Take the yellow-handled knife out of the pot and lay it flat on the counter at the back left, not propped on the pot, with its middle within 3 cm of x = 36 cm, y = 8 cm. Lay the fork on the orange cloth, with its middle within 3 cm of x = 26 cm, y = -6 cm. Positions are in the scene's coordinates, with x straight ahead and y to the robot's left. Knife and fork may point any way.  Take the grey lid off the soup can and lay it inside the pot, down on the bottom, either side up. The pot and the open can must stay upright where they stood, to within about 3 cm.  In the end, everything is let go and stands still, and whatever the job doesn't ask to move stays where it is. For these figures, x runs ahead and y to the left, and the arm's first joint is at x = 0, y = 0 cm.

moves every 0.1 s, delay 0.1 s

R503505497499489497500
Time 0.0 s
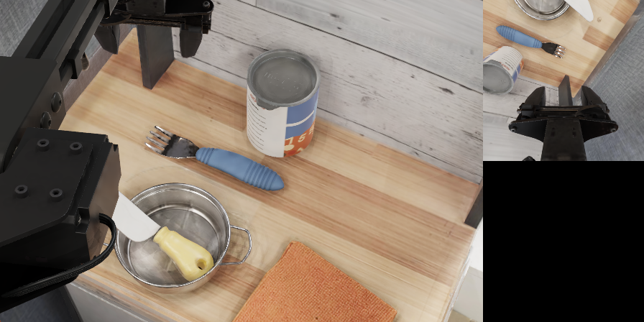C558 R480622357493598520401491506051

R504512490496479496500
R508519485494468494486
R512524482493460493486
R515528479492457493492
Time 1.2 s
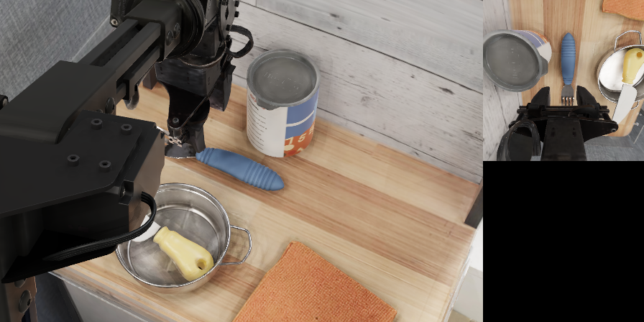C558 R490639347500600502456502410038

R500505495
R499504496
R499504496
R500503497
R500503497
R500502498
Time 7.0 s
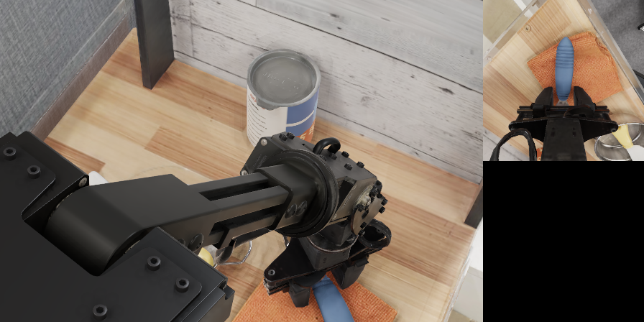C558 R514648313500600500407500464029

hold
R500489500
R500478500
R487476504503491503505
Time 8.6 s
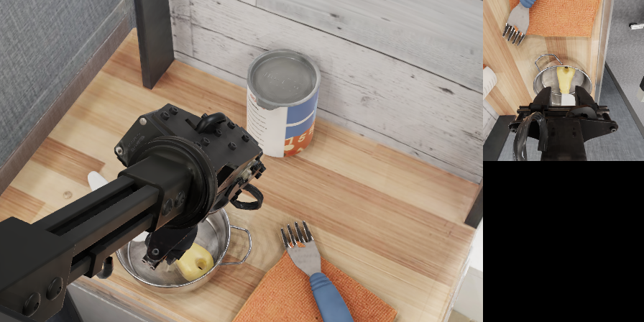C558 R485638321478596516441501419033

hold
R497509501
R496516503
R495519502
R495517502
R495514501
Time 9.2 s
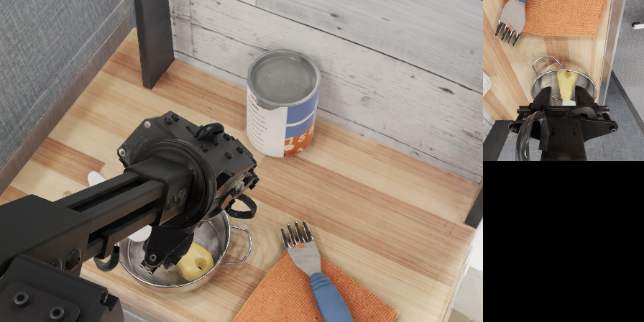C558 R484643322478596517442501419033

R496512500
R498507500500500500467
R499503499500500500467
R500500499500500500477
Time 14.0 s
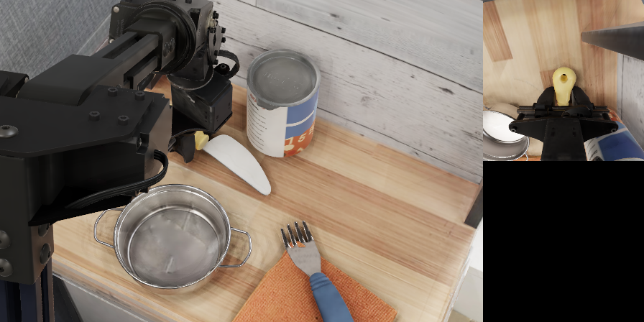C558 R488650349497600505562498578029

R498499499
hold
hold
R498489499
R497478500500499500500
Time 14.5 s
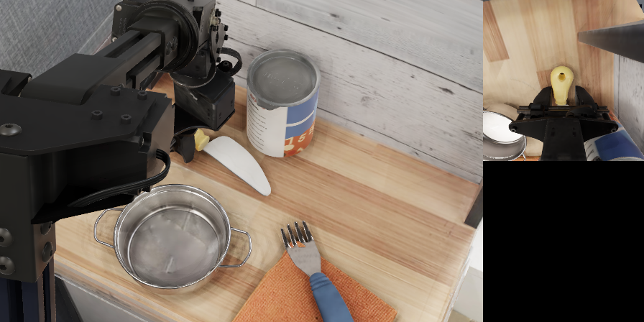C558 R488650350497600505563498578033

R492465497501492498500
R486455496503485496500
R493447496504485496500
R500446496503488497500
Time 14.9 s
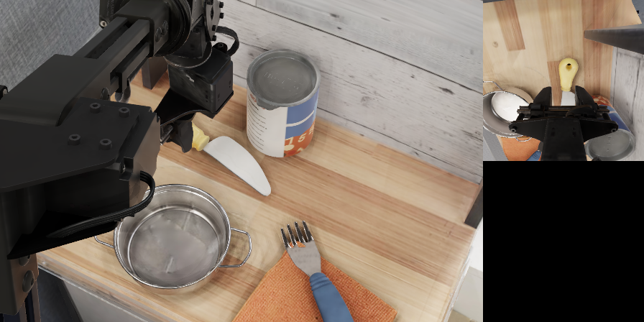C558 R488639347499600503556498583033

R516456497502493498500
R527463500503497499500
R537478501501500500500
R541488503
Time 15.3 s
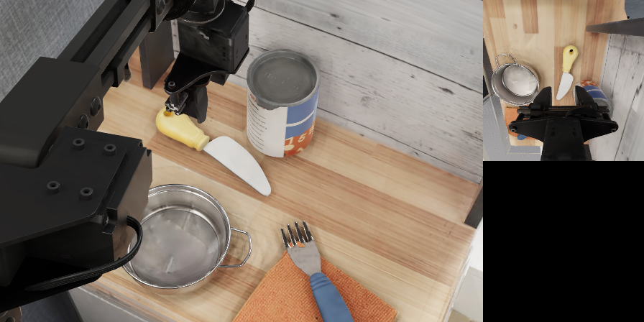C558 R493626345500600502546498589033

R530496503501500500500
R518504501
R508501502
R501497503
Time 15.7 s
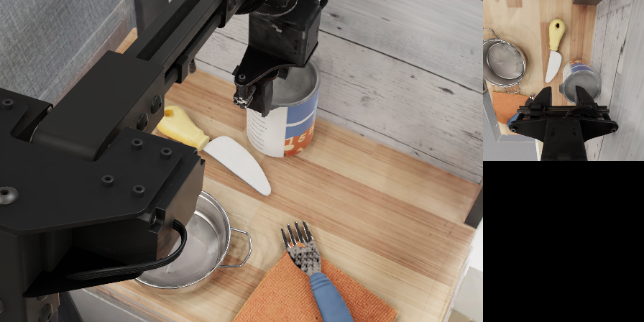C558 R505626346499600502548499588033

R499494502
R498494502
R498494503
R499494502
R499497500
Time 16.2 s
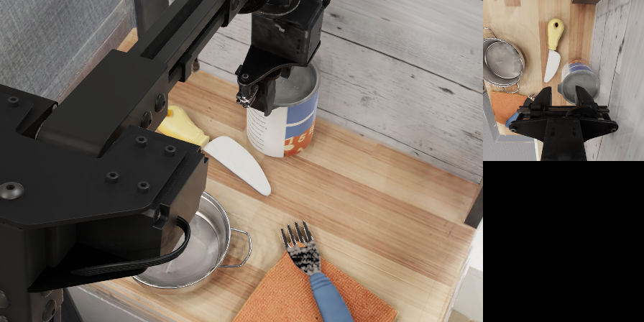C558 R505626346500600502547498588033

R499498500
hold
R499507501
R498515502
R498518500
R500518500
R500518498
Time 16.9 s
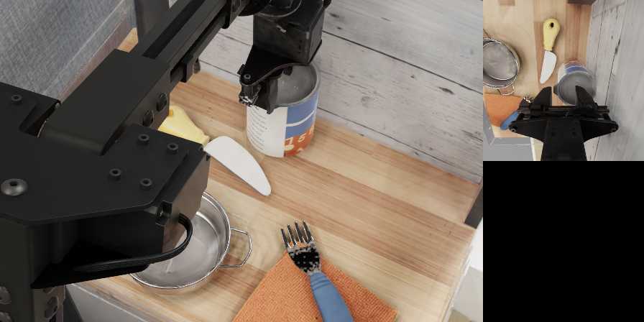C558 R505628348501600504547496588033

R500515498
R499511498498501501467
R499507497498501501467
R500506501500500500480
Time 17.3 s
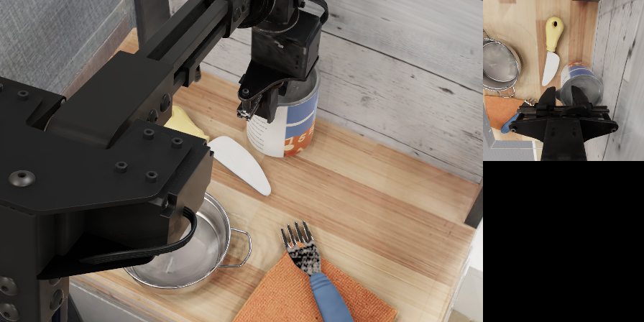C558 R505631346500600501547499588017

R501507502500500499488
R501507502500500499488
R501507502501500500488
R501507502
R501507502
R501507502
R502506502
R501506503
R501507502
R501507502
R501506503
R501502503
R500498502
R501494501
R500491501
R502483503
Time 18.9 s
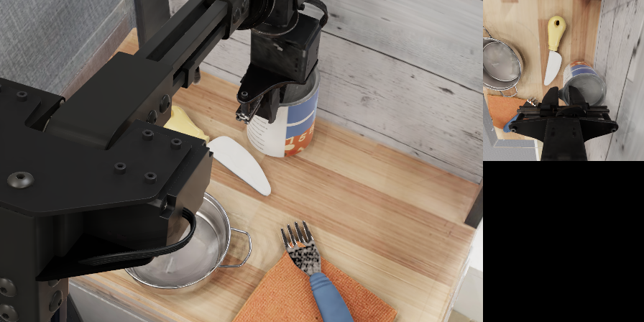C558 R505631346500600500547500588013

R502477504
R497476498
R492477490501499500490
R480484474498497501490
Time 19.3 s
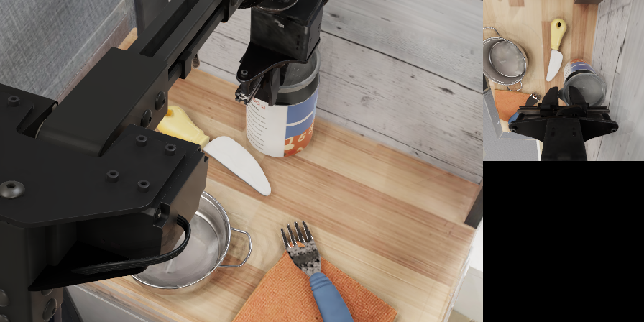C558 R504624345499600501547500588013

R469494461494495502490
R463509454489495505490
R464518455487497506490
R467526456484498507490
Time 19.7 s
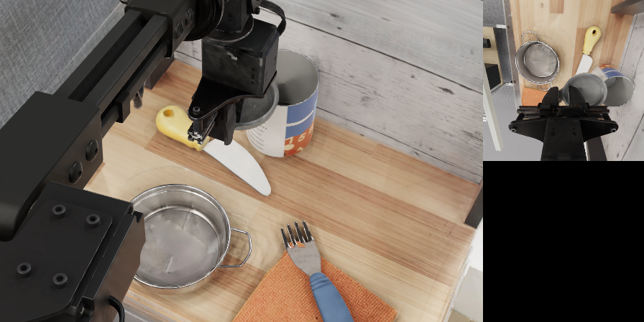C558 R494623331496600491542510590013

R467529458484499508490
R475530468487500506490
R483530478492500503490
R493528492496500501490
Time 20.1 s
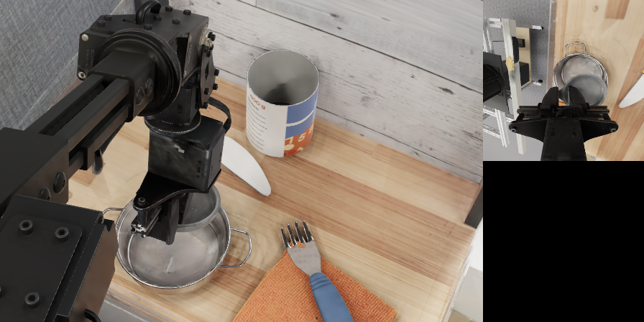C558 R484633317488595472538530587013

R499526500
R501522503
R501519502
R500511501
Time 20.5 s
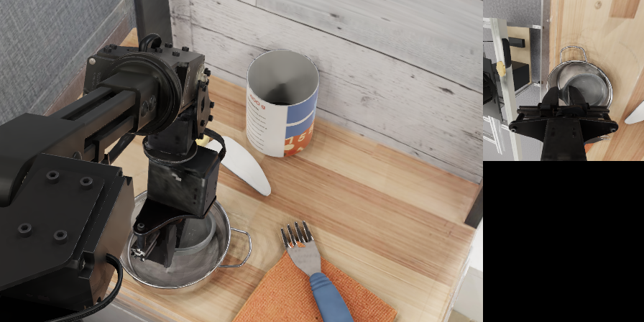C558 R483642317488595470538532587013

R499505500
R499502500
R500502499
R499503499
R499502500
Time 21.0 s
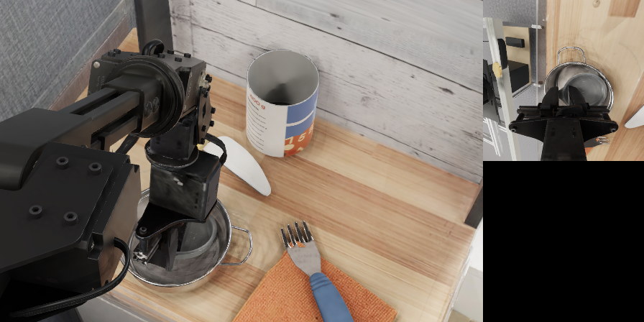C558 R483643317488594470538533587013

hold
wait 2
R500501500501500500514
R500500499501500500510
R500500499500501500507
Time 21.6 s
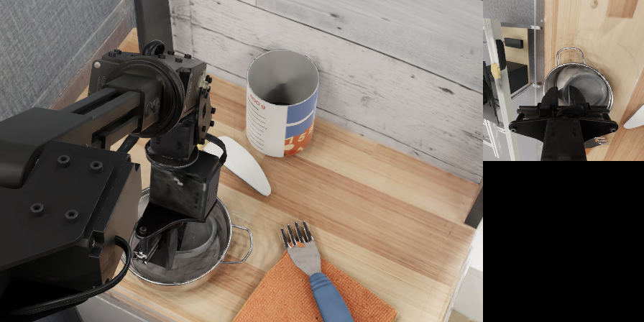C558 R483644317488595471538532587019

hold
hold
hold
R500487500
R500475500
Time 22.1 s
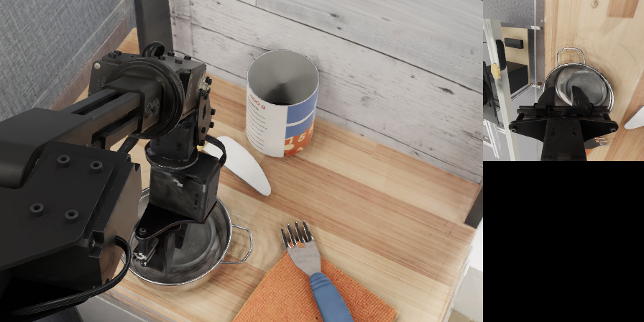C558 R483644317487595470538533587023

R500464501501500500523
R501456502502500499523
R502463504502500499513
R502473504
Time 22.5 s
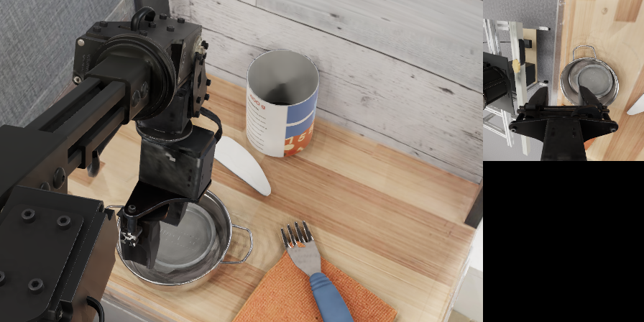C558 R482632316486594468537535586044

R501486503
R501493503
R501497502
R501496501
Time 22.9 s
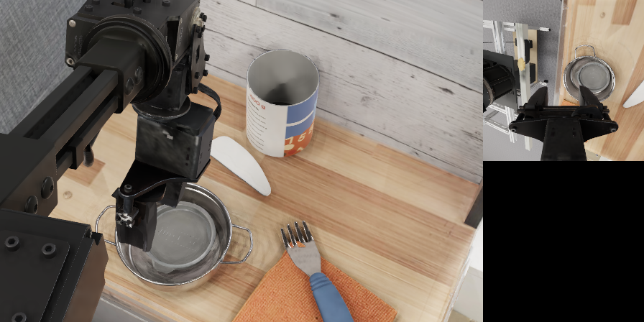C558 R482627316486594469537534586045

R501496502
R501497502
R500498501
hold
hold
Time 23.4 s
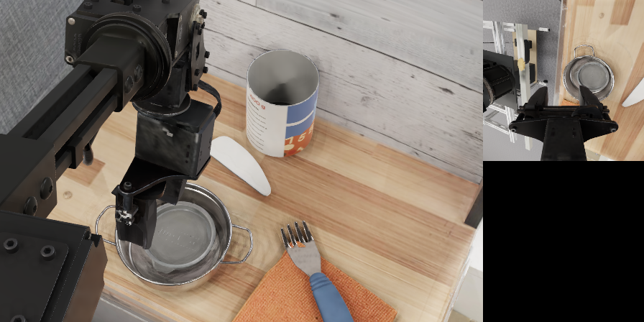C558 R482627316486594469538534586045

hold
hold
hold
hold
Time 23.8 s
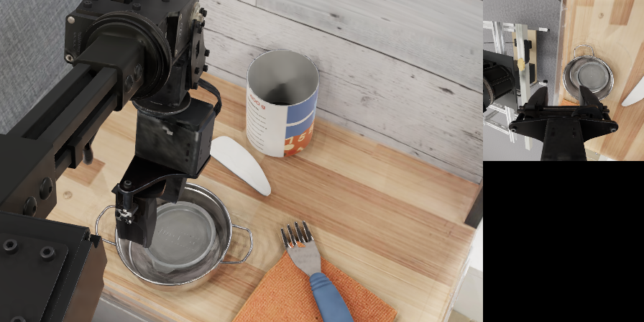C558 R482627317486594469538534586045

hold
hold
hold
hold
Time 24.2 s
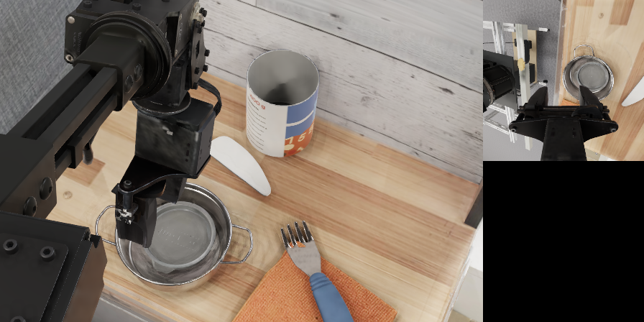C558 R482627317486594469538534586045

hold
hold
hold
hold
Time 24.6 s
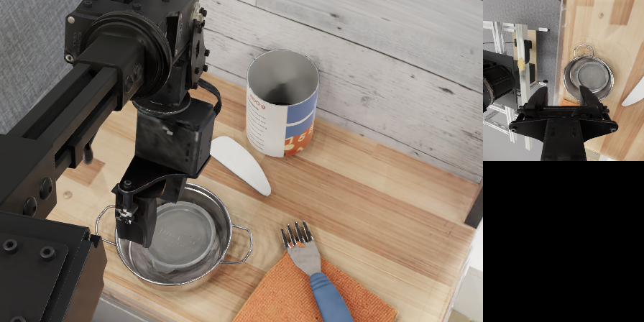C558 R482627317486594469538534586045

done
